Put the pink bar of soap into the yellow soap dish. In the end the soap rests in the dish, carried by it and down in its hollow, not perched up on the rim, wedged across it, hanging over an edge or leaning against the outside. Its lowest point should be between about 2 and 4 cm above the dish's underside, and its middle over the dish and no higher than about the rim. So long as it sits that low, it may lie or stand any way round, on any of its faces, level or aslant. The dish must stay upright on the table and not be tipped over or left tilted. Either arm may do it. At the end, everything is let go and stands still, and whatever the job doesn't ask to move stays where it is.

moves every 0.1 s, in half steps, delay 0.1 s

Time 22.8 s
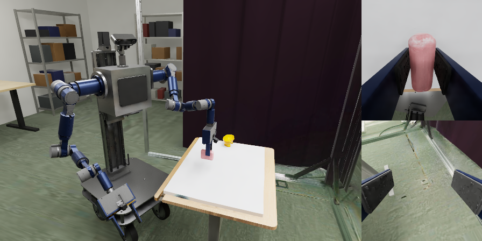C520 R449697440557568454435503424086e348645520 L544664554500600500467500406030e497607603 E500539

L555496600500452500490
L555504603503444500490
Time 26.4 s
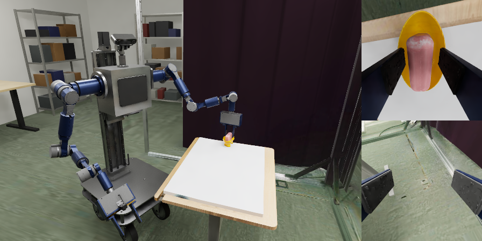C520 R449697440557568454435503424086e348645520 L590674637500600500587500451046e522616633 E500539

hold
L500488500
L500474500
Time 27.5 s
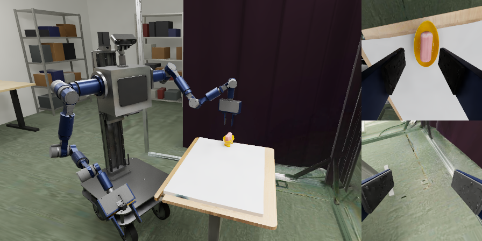C520 R449697440557568454435503424086e348645520 L586651638500600500588500452046e526609630 E500539

hold
hold
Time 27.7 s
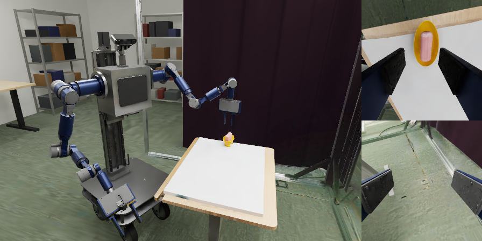C520 R449697440557568454435503424086e348645520 L586650638500600500588500452046e526609630 E500539

hold
hold
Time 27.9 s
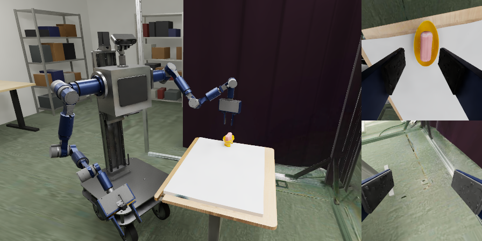C520 R449697440557568454435503424086e348645520 L586650638500600500588500452046e526609630 E500539

hold
hold
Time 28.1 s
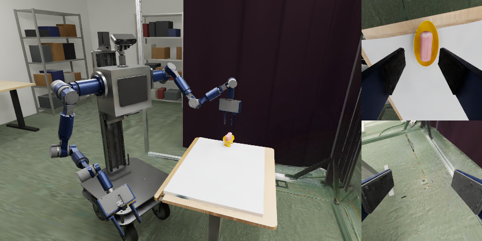C520 R449697440557568454435503424086e348645520 L586650638500600500588500452046e526609630 E500539

hold
hold
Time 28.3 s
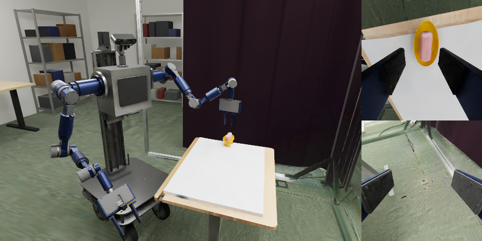C520 R449697440557568454435503424086e348645520 L586650638500600500588500452046e526609630 E500539

hold
hold
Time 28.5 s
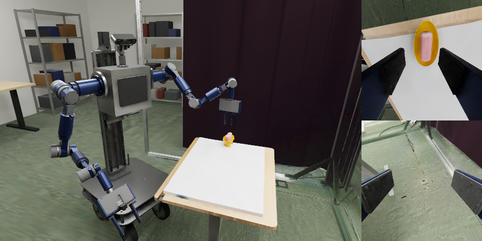C520 R449697440557568454435503424086e348645520 L586650638500600500588500452046e526609630 E500539

hold
hold
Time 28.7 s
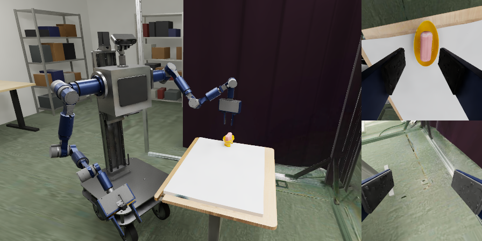C520 R449697440557568454435503424086e348645520 L586650638500600500588500452046e526609630 E500539

done
